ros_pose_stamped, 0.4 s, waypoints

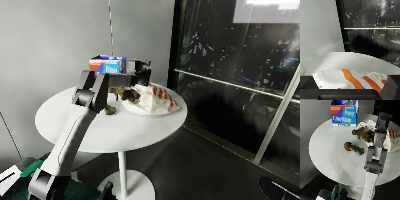R 700 35 135, 99 4 -16, 3 -100 -9, 41. Camera -115 -342 443, 83 35 -43, 40 -91 4
pose: {position: {x: 0.6996, y: 0.0352, z: 0.1351}, orientation: {x: -0.762, y: 0.021, z: -0.646, w: 0.044}}
gripper: {position: 0.0407}

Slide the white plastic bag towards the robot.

pose: {position: {x: 0.6368, y: 0.0482, z: 0.1193}, orientation: {x: -0.792, y: 0.018, z: -0.609, w: 0.038}}
gripper: {position: 0.0408}
